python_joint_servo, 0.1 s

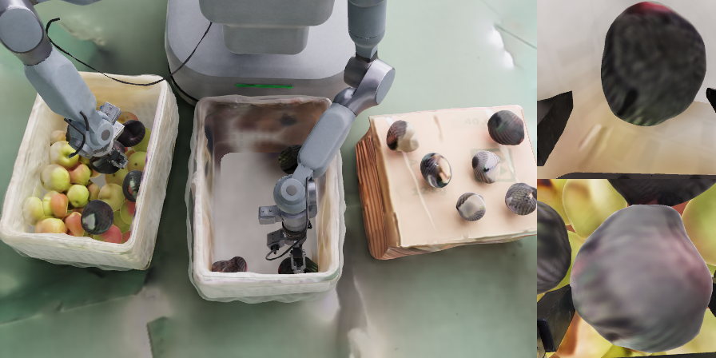R joints 41 33 -138 102 -25 12 -30, 246 -429 159, -12 -9 -99, 42 90 -13, 90. L joints 46 -82 5 -72 76 34 59, 517 109 77, 41 11 -91, -91 -1 -41, 98. Camera 933 -4 1924, -34 1 -94, -2 100 2
right.servo_j([0.717, 0.573, -2.404, 1.777, -0.437, 0.203, -0.527])
right.gripper.move(0.090)
left.servo_j([0.807, -1.428, 0.091, -1.265, 1.330, 0.599, 1.034])
left.gripper.move(0.098)

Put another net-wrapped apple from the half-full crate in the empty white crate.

right.servo_j([0.740, 0.566, -2.415, 1.790, -0.439, 0.210, -0.538])
right.gripper.move(0.083)
left.servo_j([0.812, -1.397, 0.096, -1.375, 1.345, 0.613, 1.113])
